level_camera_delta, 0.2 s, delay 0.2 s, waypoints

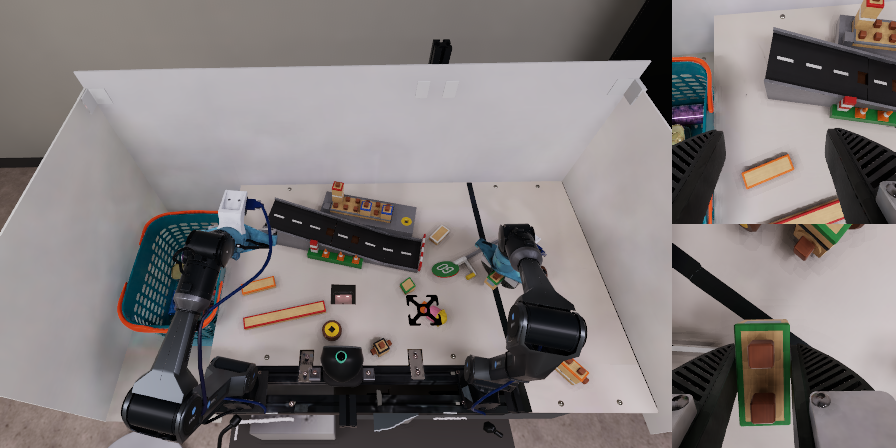R 417 936 453, 20 97 11, 62 -3 -79, 31. L -216 749 478, 5 77 63, 100 1 -10, 68. Camera 1006, -2 83 56, 100 2 0

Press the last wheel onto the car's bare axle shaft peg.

R530473534497461505469 L501500500500500500501
